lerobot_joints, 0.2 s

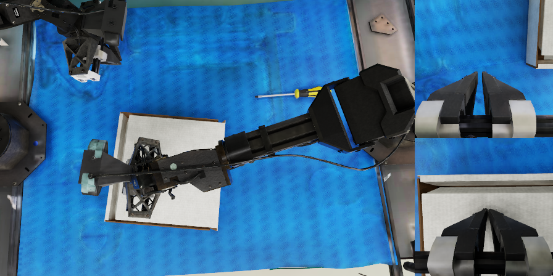R joints 13 42 -28 -10 52 25, -108 148 74, 5 45 -89, 99 -14 -2, 0. L joints 35 -12 36 -19 52 53, 146 170 132, -5 -37 -93, -99 14 0, 0. Camera -170 -7 771, 20 -1 -98, -6 -100 0
{"right_j1.pos": 12.7, "right_j2.pos": 41.6, "right_j3.pos": -28.2, "right_j4.pos": -9.9, "right_j5.pos": 51.6, "right_j6.pos": 25.2, "right_grip.pos": 0, "left_j1.pos": 35.4, "left_j2.pos": -12.4, "left_j3.pos": 36.0, "left_j4.pos": -19.5, "left_j5.pos": 51.8, "left_j6.pos": 53.4, "left_grip.pos": 0}

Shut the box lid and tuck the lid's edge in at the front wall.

{"right_j1.pos": 12.7, "right_j2.pos": 40.2, "right_j3.pos": -29.2, "right_j4.pos": -9.5, "right_j5.pos": 54.2, "right_j6.pos": 24.4, "right_grip.pos": 0, "left_j1.pos": 35.4, "left_j2.pos": -12.4, "left_j3.pos": 36.0, "left_j4.pos": -19.5, "left_j5.pos": 51.8, "left_j6.pos": 53.4, "left_grip.pos": 0}
